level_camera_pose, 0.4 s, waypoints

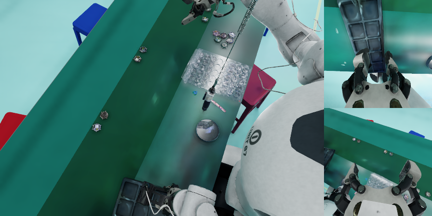R 71 582 656, -83 56 0, 1 0 100, 120. L 6 837 11, -36 92 13, 34 0 94, 40. Camera 962, 0 92 40, 100 0 0
R518646414417556500501500600120 L502709253464592513534500594040

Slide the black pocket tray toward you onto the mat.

L510719254462592512531500595040
